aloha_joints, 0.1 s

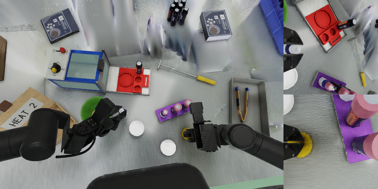R joints 4 -69 36 -136 -120 33 -72, 192 -231 25, 6 1 -100, 4 -100 0, 5. L joints 110 108 84 -149 92 34 41, 296 77 157, 44 -46 -77, -71 -70 1, 21. Camera 176 -2 830, 27 -1 -96, -5 -100 0
[1.916, 1.889, 1.466, -2.599, 1.607, 0.587, 0.720, 0.19, 0.071, -1.206, 0.622, -2.373, -2.102, 0.569, -1.258, 0.04]

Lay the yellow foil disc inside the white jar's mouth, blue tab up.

[1.898, 1.977, 1.484, -2.519, 1.647, 0.588, 0.738, 0.12, 0.064, -1.268, 0.579, -2.456, -2.194, 0.538, -1.302, 0.00]
